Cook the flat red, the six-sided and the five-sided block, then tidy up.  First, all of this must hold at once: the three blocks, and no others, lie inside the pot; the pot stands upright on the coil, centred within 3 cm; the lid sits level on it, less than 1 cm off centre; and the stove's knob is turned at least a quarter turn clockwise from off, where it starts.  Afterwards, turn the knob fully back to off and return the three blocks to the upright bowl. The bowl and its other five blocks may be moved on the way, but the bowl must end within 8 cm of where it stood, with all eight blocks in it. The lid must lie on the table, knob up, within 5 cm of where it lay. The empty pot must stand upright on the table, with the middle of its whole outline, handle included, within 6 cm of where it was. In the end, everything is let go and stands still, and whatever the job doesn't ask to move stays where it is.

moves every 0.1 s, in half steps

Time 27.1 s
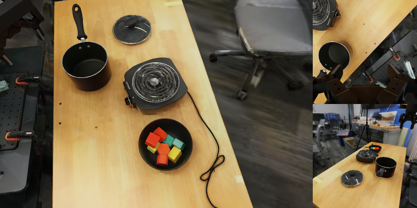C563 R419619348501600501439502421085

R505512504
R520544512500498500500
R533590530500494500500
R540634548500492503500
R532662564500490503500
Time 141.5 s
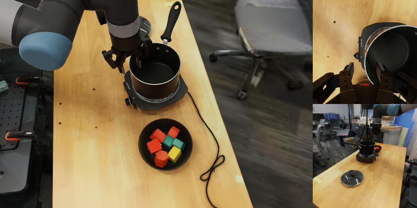C563 R478652359500600500590500543044

hold
hold
hold
R500522500
R500562500
R499580498
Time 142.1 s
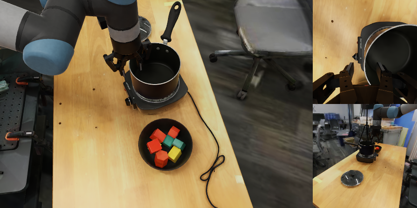C563 R478658359500600500590500543044

R499554498
R500520500
R500504500
R500506500
R500504500
R500504500
hold
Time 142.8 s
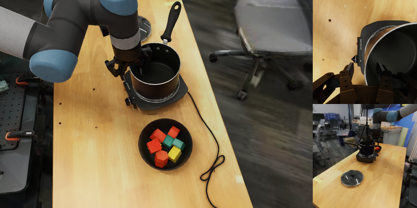C563 R478662359500600500590500543044

hold
R500502500500500500460
R500500500500500500460
R500500500500500500460
R500500500500500500473
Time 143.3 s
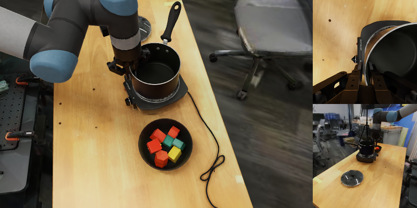C563 R478662359500600500590500543012

R500500500500500500488
hold
hold
hold
R487480503500492500496
R461444508500480500496
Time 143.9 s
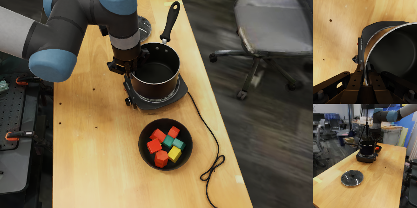C563 R477660359500600500589500545004

R450430511500474500496
R468452507500484500496
R490484503
R498496501
R500496503
R501494502
R501494502
R500496500
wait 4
R488500504500496500496
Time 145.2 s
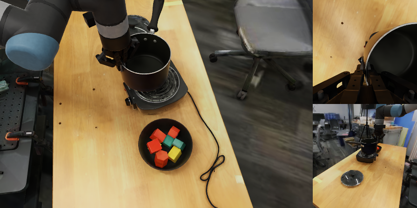C563 R471653360499600500585500553004

R454504513500486500496
R404512524500472500496
R362522534499460498496
R336534536499454498496
R330542536500452500496
